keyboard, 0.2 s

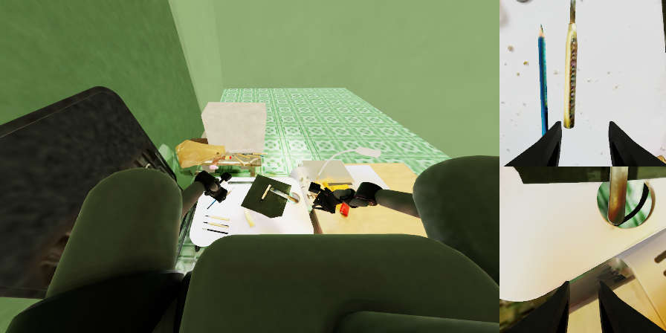R 320 624 337, -38 90 20, 47 0 89, 23. L -150 660 408, 17 95 25, 83 0 -56, 37. Base. Camera 726, 0 72 69, 100 0 0

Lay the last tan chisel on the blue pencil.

L> d26 w8 i1 q1
